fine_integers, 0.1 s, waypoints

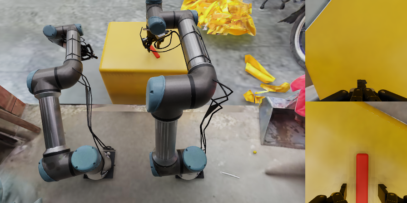R 630 -58 459, 0 0 -100, -47 88 0, 59. L 698 338 303, -32 -90 -30, 74 -44 52, 1. Camera -159 -43 1261, 47 -1 -88, 0 -100 1
63043,-5827,45929,7605,-30426,45,5922,69759,33811,30290,18776,6414,-9017,74

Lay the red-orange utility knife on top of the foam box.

60848,-6457,52603,7693,-30418,49,5954,69758,33810,30255,18767,6430,-9011,17
